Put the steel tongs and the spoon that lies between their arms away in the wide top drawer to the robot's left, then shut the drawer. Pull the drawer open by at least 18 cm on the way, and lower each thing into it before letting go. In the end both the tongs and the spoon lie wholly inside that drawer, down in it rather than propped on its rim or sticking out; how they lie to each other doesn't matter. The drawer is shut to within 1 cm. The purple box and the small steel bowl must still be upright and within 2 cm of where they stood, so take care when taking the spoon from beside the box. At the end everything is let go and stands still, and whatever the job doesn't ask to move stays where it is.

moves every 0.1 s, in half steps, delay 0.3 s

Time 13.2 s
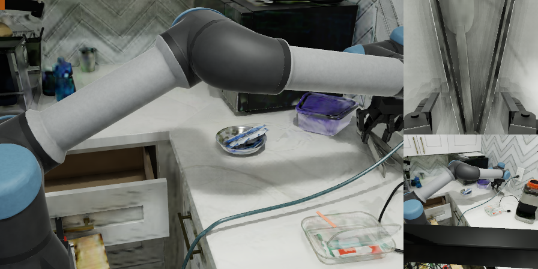C528 R617635496499599517400500499046

R500498500500500500469
R500498500500500500470
R500498500500500500470
R501488492
R501476483
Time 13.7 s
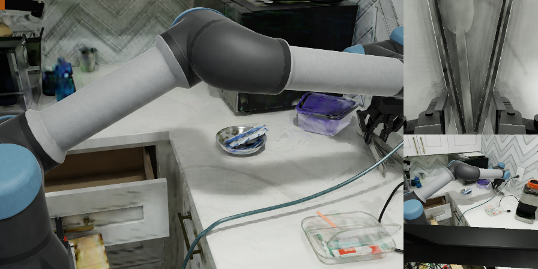C528 R617635496499599517400499499031

R501466459
R501462441
R498430443
R497398460
R496396477
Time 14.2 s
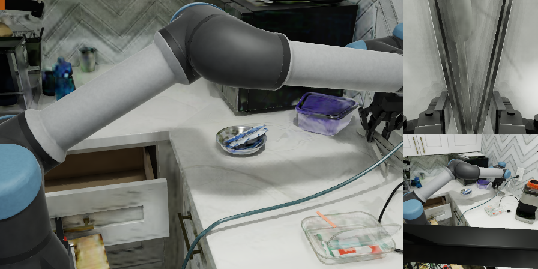C528 R617631490499599517400499499031

R500416482
R502454490
R503476495
R503492497
R503492497
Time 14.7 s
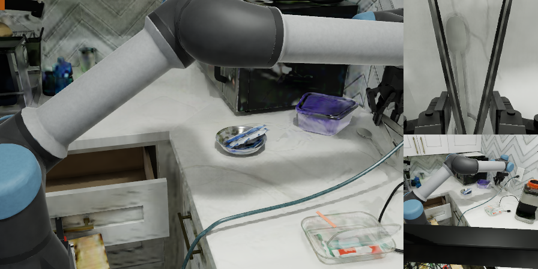C528 R616613484499599517400499499031

R503492497
R503492497
R503494497
R502496499
hold
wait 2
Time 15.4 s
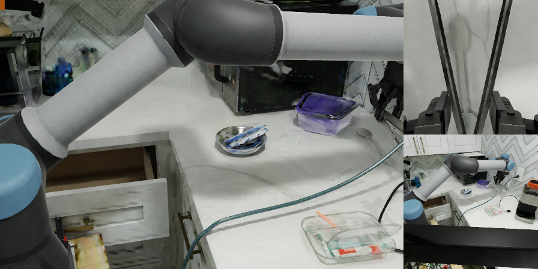C528 R616613484499599517400499499031

hold
R476500500502494499490
R452498500502488499490
R402494498502476499490
R374494499502468499490
R347494499502460499490
R347494501502458499490
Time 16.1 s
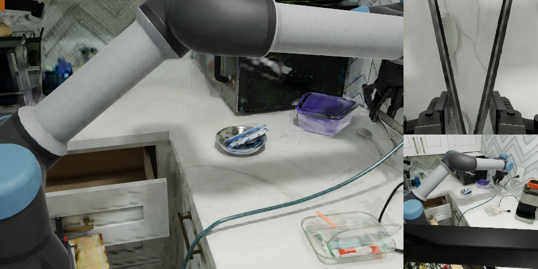C528 R611612484499598518400500494031

R344494501502458499490
R343498503502458499490
R343500503502458499490
R343502503502458499490
R343504503500458500490
